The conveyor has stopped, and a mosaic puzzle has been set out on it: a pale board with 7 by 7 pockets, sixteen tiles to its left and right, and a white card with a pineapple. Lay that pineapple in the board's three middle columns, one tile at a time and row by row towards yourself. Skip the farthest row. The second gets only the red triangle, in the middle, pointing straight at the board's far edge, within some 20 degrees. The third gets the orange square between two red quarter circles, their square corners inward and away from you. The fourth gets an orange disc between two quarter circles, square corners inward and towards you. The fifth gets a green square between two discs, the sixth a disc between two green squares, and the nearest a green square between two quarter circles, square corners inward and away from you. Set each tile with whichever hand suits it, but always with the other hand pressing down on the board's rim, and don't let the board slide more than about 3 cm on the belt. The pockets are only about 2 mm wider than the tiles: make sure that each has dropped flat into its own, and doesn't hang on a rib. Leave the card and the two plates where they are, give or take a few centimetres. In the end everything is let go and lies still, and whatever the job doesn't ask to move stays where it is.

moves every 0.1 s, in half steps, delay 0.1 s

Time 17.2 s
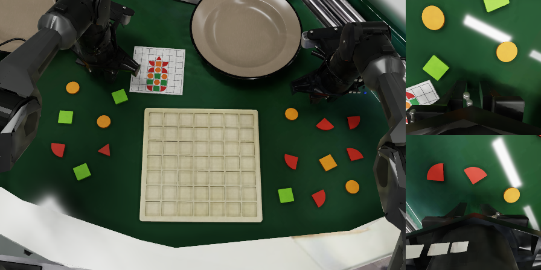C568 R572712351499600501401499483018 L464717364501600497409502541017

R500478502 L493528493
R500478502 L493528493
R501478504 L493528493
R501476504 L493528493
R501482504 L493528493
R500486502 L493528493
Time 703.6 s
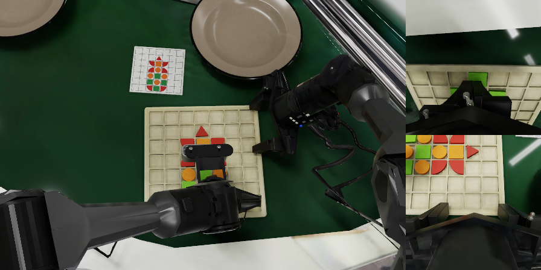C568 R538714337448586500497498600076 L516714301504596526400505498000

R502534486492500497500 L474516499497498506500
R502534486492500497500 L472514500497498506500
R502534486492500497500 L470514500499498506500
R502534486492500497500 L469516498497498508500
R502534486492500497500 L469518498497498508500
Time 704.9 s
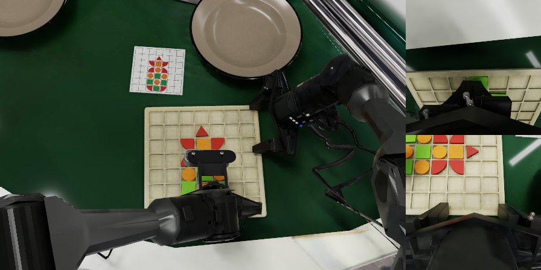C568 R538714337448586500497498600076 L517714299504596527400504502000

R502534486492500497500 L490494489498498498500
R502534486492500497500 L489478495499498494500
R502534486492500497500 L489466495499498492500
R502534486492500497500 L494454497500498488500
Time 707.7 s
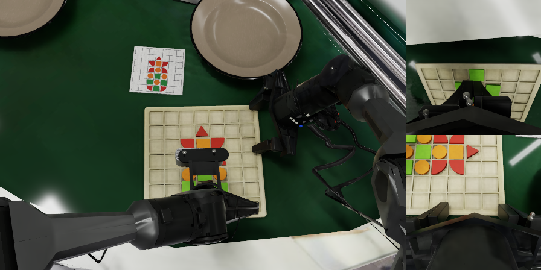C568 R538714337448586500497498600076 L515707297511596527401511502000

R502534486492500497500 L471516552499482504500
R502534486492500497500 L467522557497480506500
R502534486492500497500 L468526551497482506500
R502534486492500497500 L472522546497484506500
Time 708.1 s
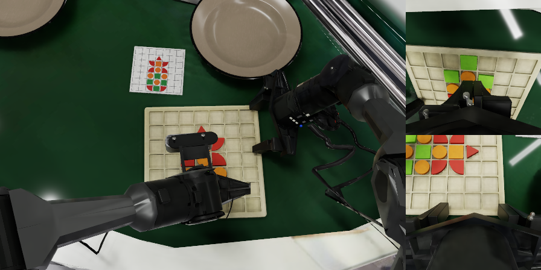C568 R538714337448586500497498600076 L511709305506596528401509492000

R502534486492500497500 L479518537499486504500
R502534486492500497500 L487512524498492502500
R502534486492500497500 L496512515498496502500
R502534486492500497500 L499516508499498504500
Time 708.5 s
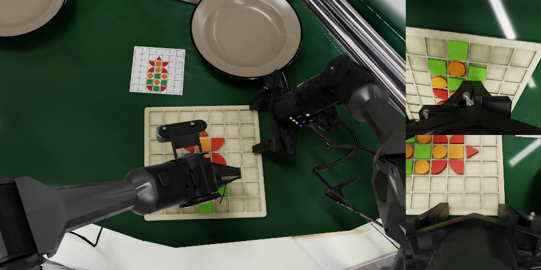C568 R538714337448586500497498600076 L508712310502596527401506486000

R502534486492500497500 L499518506
R502534486492500497500 L499518504499498504500
R502534486492500497500 L499516504499498504500
R502534486492500497500 L497516504499498504500
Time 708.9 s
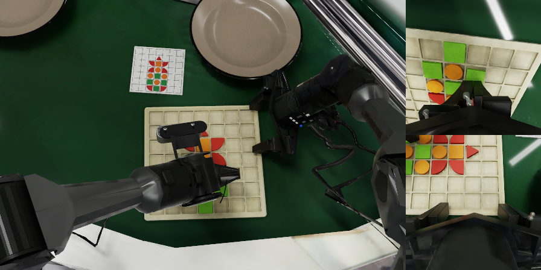C568 R538714337448586500497499600076 L507714310500597526401504486000

R502534486492500497500 L492522503497498506500
R502534486492500497500 L490522501497498506500
R502534486492500497500 L492520501
R502534486492500497500 L492520501
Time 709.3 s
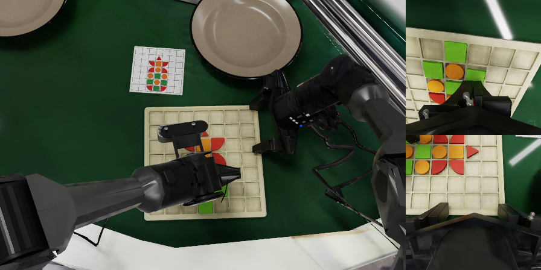C568 R538714337448586500497498600076 L508714310499597526401503485000

R502534486492500497500 L492520501
R502534486492500497500 L492520501
R502534486492500497500 L492520501
R502534486492500497500 L492520501
R502534486492500497500 L492520501
R502534486492500497500 L492520501
R502534486492500497500 L492520501
R502534486492500497500 L492520501
R502534486492500497500 L492520501
R502534486492500497500 L492520501
R502534486492500497500 L492520501
R502534486492500497500 L497520490499502504500
R502534486492500497500 L499520480499506504500
R502534486492500497500 L500520482499506504500
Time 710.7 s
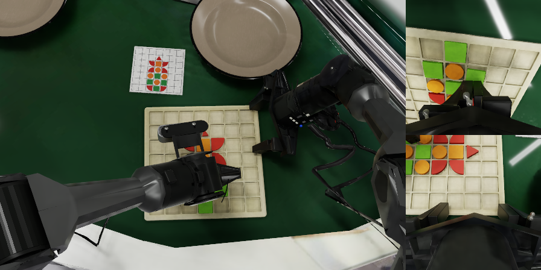C568 R538714337448586500497498600076 L508714310499597526401503485000

R502534486492500497500 L497520480497506504500
R502534486492500497500 L497520474497506504500
R502534486492500497500 L498520470497508504500
R502534486492500497500 L498520466497508504500
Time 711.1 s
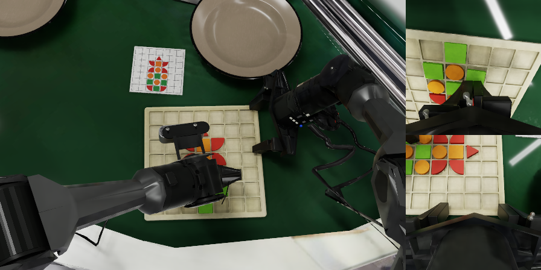C568 R538714337448586500497499600076 L508714310499596527401502487000

R502534486492500497500 L498518470497506504500
R502534486492500497500 L499516476496504503500
R502534486492500497500 L496512486
R502534486492500497500 L495512495496498501500
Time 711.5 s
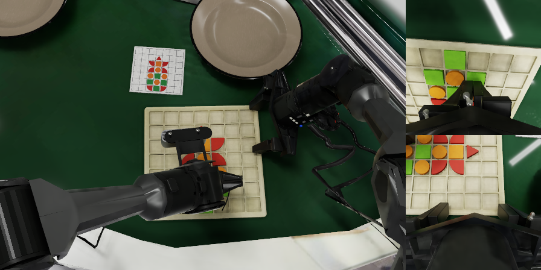C568 R538714337448586500497498600076 L508714308499596527401501489000

R502534486492500497500 L496512499
R502534486492500497500 L496510497
R502534486492500497500 L497510494
R502534486492500497500 L497512494
R502534486492500497500 L497510494
R502534486492500497500 L497510494
R502534486492500497500 L497512494
R502534486492500497500 L497510494
R502534486492500497500 L497510494
R502534486492500497500 L497510494
R502534486492500497500 L497510494
R502534486492500497500 L499510494
R502534486492500497500 L499510494
R502534486492500497500 L497510494
R502534486492500497500 L498500498500500498500
R502534486492500497500 L500488500
R502534486492500497500 L500486500501500496500
R502534486492500497500 L500484500
R502534486492500497500 L498482512501494494500
R502534486492500497500 L495480523501490492500
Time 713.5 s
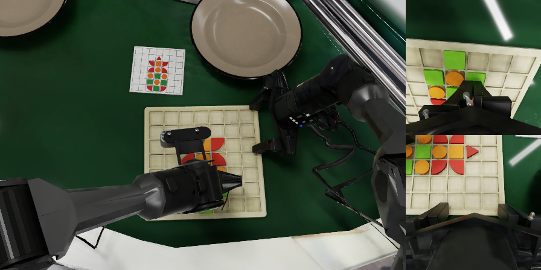C568 R538714337448586500497498600076 L508714308499597526401502489000

R502534486492500497500 L497480523501492492500
R502534486492500497500 L500488516501496494500
R502534486492500497500 L505496509501498496500
R502534486492500497500 L505500505502500498500
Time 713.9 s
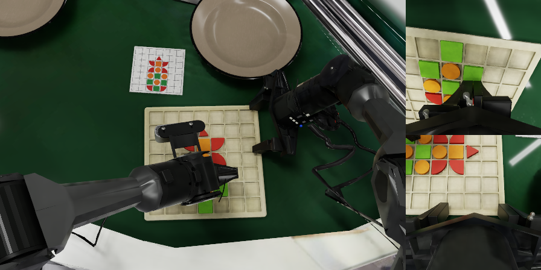C568 R538714337448586500497498600076 L506714310498597525401502485000

R502534486492500497500 L501506504500500500500
R502534486492500497500 L500508502500500502500
R502534486492500497500 L496512503498500502500
R502534486492500497500 L494516501499500504500
R502534486492500497500 L494516501
R502534486492500497500 L494516501
R502534486492500497500 L494516501
R502534486492500497500 L494516501
R502534486492500497500 L494516501
R502534486492500497500 L494516501
R502534486492500497500 L494516501
R502534486492500497500 L494516501
R502534486492500497500 L494514501
R502534486492500497500 L494514501
R502534486492500497500 L494514501
R502534486492500497500 L494514501
R502534486492500497500 L494514501
R502534486492500497500 L494514501
R502534486492500497500 L498502500500500500500
R502534486492500497500 L500490500502500498500
R502534486492500497500 L500486500
R502534486492500497500 L500484500501500496500
R502534486492500497500 L512484484503506494500
R502534486492500497500 L526482468503512494500
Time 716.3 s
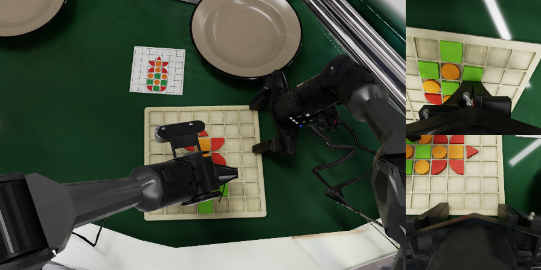C568 R538714337448586500497498600076 L506714310498597525401502485000

R502534486492500497500 L535482457503516494500
R502534486492500497500 L540480452503518494500
R502534486492500497500 L542480454503518494500
R502534486492500497500 L539480460503516494500
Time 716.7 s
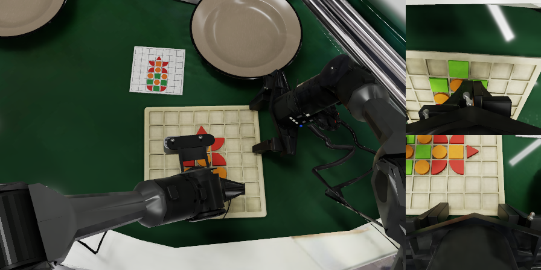C568 R538714337448586500497498600076 L510714304501597525400503493000

R502534486492500497500 L536478469503514492500
R502534486492500497500 L526486482501508494500
R502534486492500497500 L519494493502504498500
R502534486492500497500 L514500498
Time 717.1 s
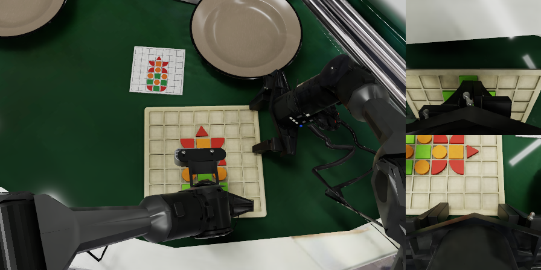C568 R538714337448586500497498600076 L513714299503597526400503499000

R502534486492500497500 L510502497500502500500
R502534486492500497500 L505506495
R502534486492500497500 L501510496500502502500
R502534486492500497500 L499514494499502504500
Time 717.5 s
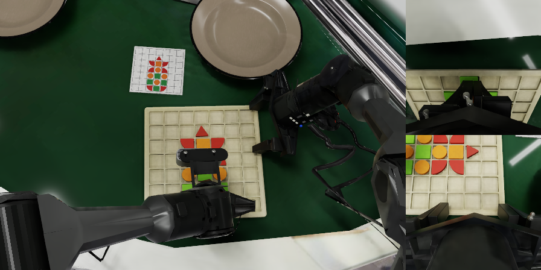C568 R538714337448586500497498600076 L514714299503597526400503499000

R502534486492500497500 L497516492
R502534486492500497500 L497514494
R502534486492500497500 L499514494
R502534486492500497500 L499514494
R502534486492500497500 L499514494
R502534486492500497500 L497514494
R502534486492500497500 L497514494
R502534486492500497500 L497514494
R502534486492500497500 L497514492
R502534486492500497500 L497514492
R502534486492500497500 L497514494
R502534486492500497500 L497514494
R502534486492500497500 L497514494
R502534486492500497500 L497514494
R502534486492500497500 L499502496500502500500
R502534486492500497500 L500488500502500498500
R502534486492500497500 L498486500
R502534486492500497500 L498484498501500496500
R502534486492500497500 L513482520503496492500
R502534486492500497500 L524480543503492490500
R502534486492500497500 L523480539503492490500
R502534486492500497500 L526480543505492489500
R502534486492500497500 L530478540504492487500
R502534486492500497500 L532478542504492487500
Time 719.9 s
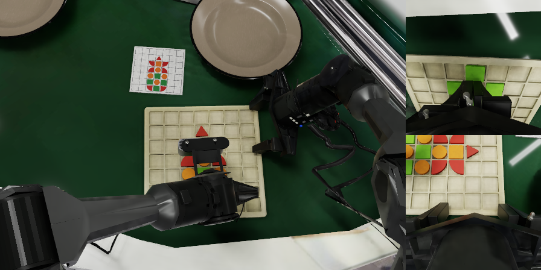C568 R538714337448586500497498600076 L516714304504596526400505494000

R502534486492500497500 L525478533505494489500
R502534486492500497500 L517484520503498494500
R502534486492500497500 L513492510
R502534486492500497500 L509496509502500498500
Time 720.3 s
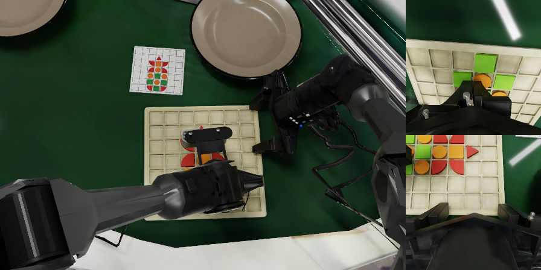C568 R538714337448586500497498600076 L518714308505596527401507491000

R502534486492500497500 L505502507500500500500
R502534486492500497500 L503506506
R502534486492500497500 L501510504500500502500
R502534486492500497500 L499514504
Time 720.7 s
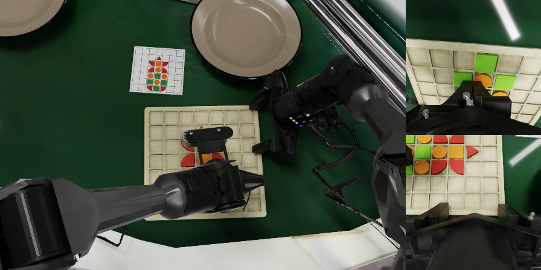C568 R538714337448586500497498600076 L518715308504596527401507491000

R502534486492500497500 L497514504
R502534486492500497500 L497514504
R502534486492500497500 L499514504
R502534486492500497500 L499514504
R502534486492500497500 L499514504
R502534486492500497500 L497514504
R502534486492500497500 L499514504
R502534486492500497500 L499514504
R502534486492500497500 L499512504
R502534486492500497500 L497512504
R502534486492500497500 L499514504
R502534486492500497500 L499514504
R502534486492500497500 L497512504
R502534486492500497500 L499512504
R502534486492500497500 L498502502
R502534486492500497500 L500488500502500498500
R502534486492500497500 L500486500
R502534486492500497500 L498484500501500496500
R502534486492500497500 L500482518503496494500
R502534486492500497500 L503480536503492492500
R502534486492500497500 L504478548505488491500
R502534486492500497500 L505478556505488489500
R502534486492500497500 L508478543505492491500
R502534486492500497500 L510484529505496493500
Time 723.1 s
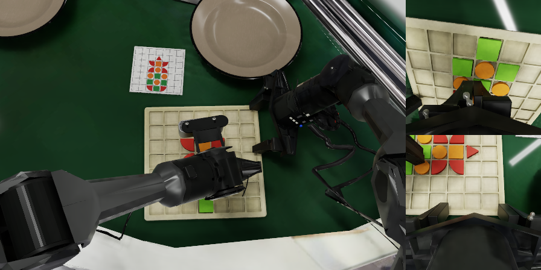C568 R538714337448586500497498600076 L517714314504596527401508485000

R502534486492500497500 L511492519503498496500
R502534486492500497500 L508496511
R502534486492500497500 L506500511502500498500
R502534486492500497500 L503504510502500500500
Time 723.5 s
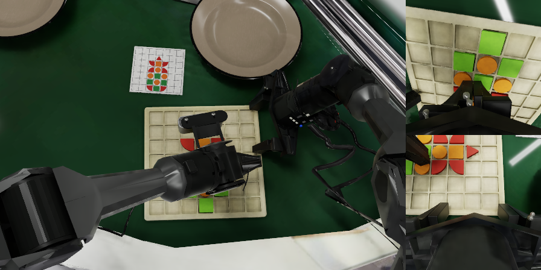C568 R538714337448586500497498600076 L518714315504596527402508484000

R502534486492500497500 L501508508
R502534486492500497500 L499514508500500502500
R502534486492500497500 L499514508
R502534486492500497500 L499512508
R502534486492500497500 L499512506
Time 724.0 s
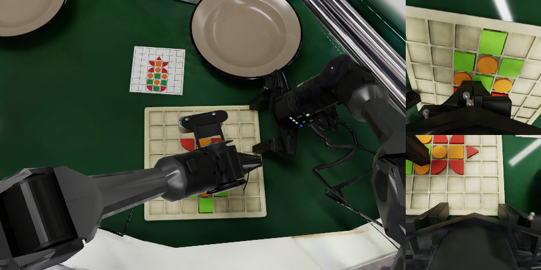C568 R538714337448586500497498600076 L518715315503596527402508484000

R502534486492500497500 L499512506
R502534486492500497500 L499512506
R502534486492500497500 L499512506
R502534486492500497500 L499512506
R502534486492500497500 L499512506
R502534486492500497500 L499512506
R502534486492500497500 L499512506
R502534486492500497500 L499512506
R502534486492500497500 L499512506
R502534486492500497500 L499512506
R502534486492500497500 L499512506
R502534486492500497500 L499500504
R502534486492500497500 L500488500502500498500
R502534486492500497500 L500486500
R502534486492500497500 L500482502501500496500
R502534486492500497500 L493482525503494494500
R502534486492500497500 L486482548505488493500
R502534486492500497500 L479480567505484491500
R502534486492500497500 L476480578505482491500
R502534486492500497500 L488480558505488493500
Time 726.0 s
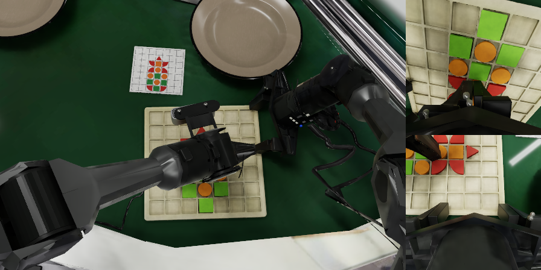C568 R538714337448586500497498600076 L515714321502596527403509477000

R502534486492500497500 L495478551507490491500
R502534486492500497500 L496478547507492491500
R502534486492500497500 L496478549507490491500
R502534486492500497500 L499476540507494493500
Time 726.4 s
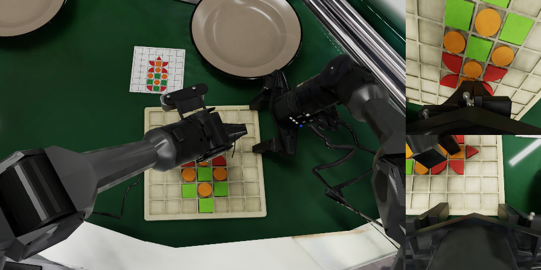C568 R538714337448586500497498600076 L512714328502596528405510471000

R502534486492500497500 L504484530505498495500
R502534486492500497500 L507492519
R502534486492500497500 L504496514504500497500
R502534486492500497500 L502500512502500500500
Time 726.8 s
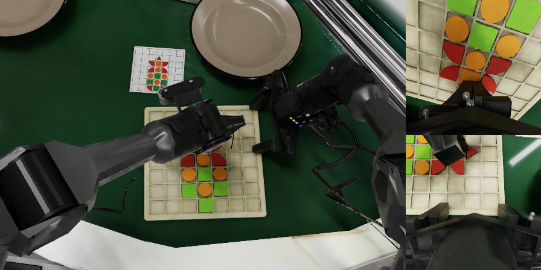C568 R538714337448586500497498600076 L512715331502596528406511469000

R502534486492500497500 L499504510
R502534486492500497500 L497508510502500502500
R502534486492500497500 L495514509500500502500
R502534486492500497500 L495514509
R502534486492500497500 L495512509
R502534486492500497500 L495512509
R502534486492500497500 L495512509
R502534486492500497500 L495512509
R502534486492500497500 L495512509
R502534486492500497500 L495512509
R502534486492500497500 L495512509
R502534486492500497500 L495512509
R502534486492500497500 L495512509
R502534486492500497500 L495512509
R502534486492500497500 L495512509
R502534486492500497500 L495512509
R502534486492500497500 L495512509
R502534486492500497500 L499500504
R502534486492500497500 L500488500502500498500
R502534486492500497500 L498486500
R502534486492500497500 L498484502501500496500
R502534486492500497500 L502480516505498495500
R502534486492500497500 L506476527507498493500
R502534486492500497500 L506476529507498491500
R502534486492500497500 L506484527505498493500
R502534486492500497500 L507490521505500495500
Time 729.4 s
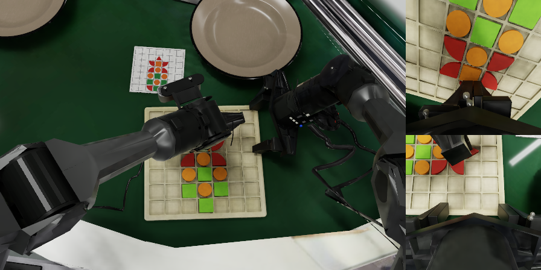C568 R538714337448586500497498600076 L511714332502596529406511467000

R502534486492500497500 L504496516504500497500
R502534486492500497500 L504500512
R502534486492500497500 L501504510502500500500
R502534486492500497500 L499508510
R502534486492500497500 L499512508500502502500
R502534486492500497500 L497514506
R502534486492500497500 L497512508
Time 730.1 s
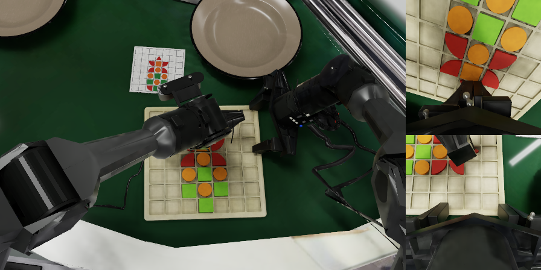C568 R538714337448586500497498600076 L511715333501596529406511467000

R502534486492500497500 L499512508
R502534486492500497500 L499512508
R502534486492500497500 L497512508
R502534486492500497500 L497512508
R502534486492500497500 L499512508
R502534486492500497500 L499512508
R502534486492500497500 L497512508
R502534486492500497500 L497512508
R502534486492500497500 L497512506
R502534486492500497500 L499512506
R502534486492500497500 L497512508
R502534486492500497500 L497512508
R502534486492500497500 L499492504502500498500
R502534486492500497500 L500472500503500496500
R502534486492500497500 L500464500505500493500
R502534486492500497500 L498456500507500491500
R502534486492500497500 L500452502507500491500
R502534486492500497500 L503448504507500491500
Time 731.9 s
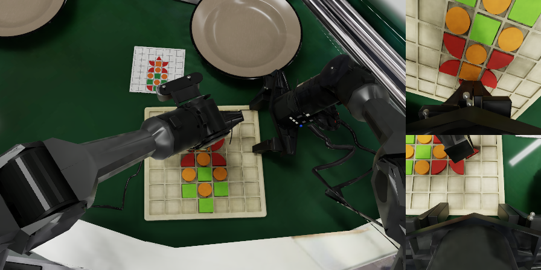C568 R538714337448586500497498600076 L511714332502596529406511467000

R502534486492500497500 L505452507507500491500
R502534486492500497500 L507458507507500491500
R502534486492500497500 L507462507507500491500
R502534486492500497500 L507462507507500491500
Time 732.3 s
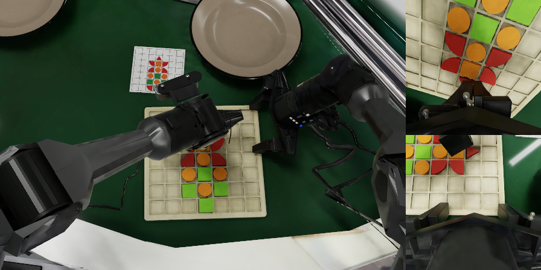C568 R538714337448586500497498600076 L511712332503596529406513467000

R502534486492500497500 L505464507505500493500
R502534486492500497500 L505464507505500493500
R502534486492500497500 L507462507505500493500
R502534486492500497500 L507462507507500491500
R502534486492500497500 L507462507507500491500
R502534486492500497500 L509464507507500491500
R502534486492500497500 L507464507505500493500
R502534486492500497500 L507464507505500493500
R502534486492500497500 L507464507507500493500
R502534486492500497500 L509464509507500491500
R502534486492500497500 L509464509507500491500
R502534486492500497500 L509464507507500491500
R502534486492500497500 L507464507505500493500
R502534486492500497500 L507464507505500493500
R502534486492500497500 L507464507505500493500
R502534486492500497500 L509462509507500491500
R502534486492500497500 L509462509507500491500
R502534486492500497500 L509464509507500491500
R502534486492500497500 L509464507507500491500
R502534486492500497500 L509464507507500491500
R502534486492500497500 L507464507505500493500
R502534486492500497500 L507462507505500493500
R502534486492500497500 L507462507507500493500
R502534486492500497500 L509462509507500491500
R502534486492500497500 L509462509507500491500
R502534486492500497500 L509462509507500491500
R502534486492500497500 L509462509507500491500
R501516492496500499500 L499460508498490484514
R500500500500500500500 L491458509491478475509
R500488498504500499500 L483458508486470470510
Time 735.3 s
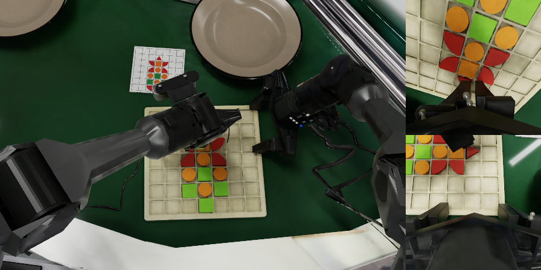C568 R538714337448586500497498600076 L509712332503596527408513464007

R500474498506500501500 L483458506486468468505
R500464498508500501500 L487460508485468466511
R500456500510500501500 L489460510485468464508
R510464503517488494494 L491462509487466463511
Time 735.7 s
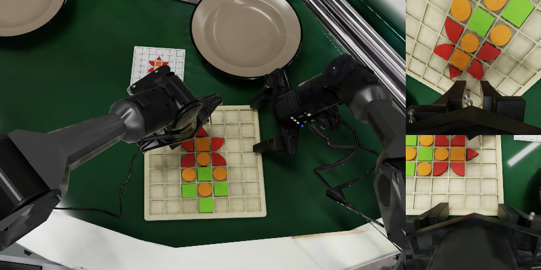C568 R538711337448586502497496600076 L504711332510598517419518445020

R521472503524478487494 L491462509487464465508
R529480504530468480491 L491464509487464465512
R531482508531466478493 L491464509487462465509
R532482510531464476491 L491466511487462465511
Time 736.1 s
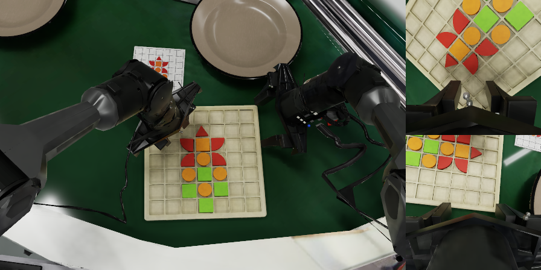C568 R541707337453588505484486598067 L500710332521597509434521427036

R532482512531464474493 L491468511487460465508
R532484512531464474491 L491470511487458465511
R530484512531464474493 L491472511488458467508
R530484514529462474491 L492472513488458467512
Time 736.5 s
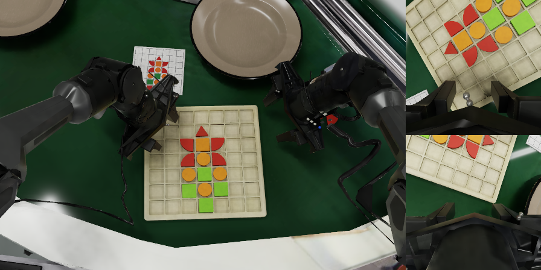C568 R546705338463592509463476590056 L496710332532595504455519413050

R528484516529462472493 L492474513488456467509
R530484516529460472490 L492474513486454470511
R531484518529460472493 L490476513486454470508
R531486520527460472491 L490476513486454470511
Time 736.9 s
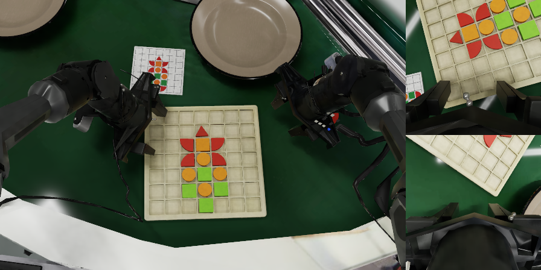C568 R551703338472595513443473577044 L492710333542591503477514404066

R531486520526460470494 L489478511486452472508
R531486522526460470491 L498488512489466479500
R531486522526460470493 L506500511492478487500
R531486524526460470490 L511494511497488490500
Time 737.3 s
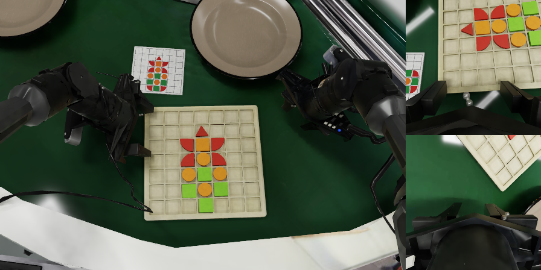C568 R556703339481597516425475561033 L488711334549587506498507400075

R531486524524460469493 L513492508497492492500
R534484526524458469491 L513486508499494492500
R532484526522458469493 L513484508499494492500
R532484528522456467491 L513480508501494492500
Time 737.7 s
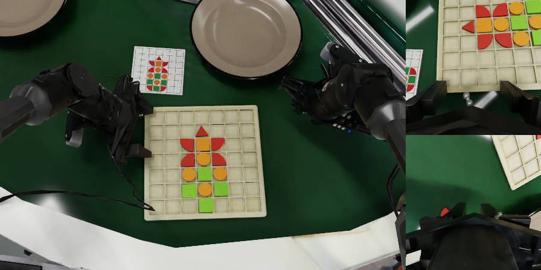C568 R561702339491597520411483542021 L488713334548587505500505400075

R532484528522458467493 L513480508501494492500
R522486525519470475500 L513480508501494492500
R518486526517472480495 L513480508501494492500
R518486526515472480500 L513480508501494492500
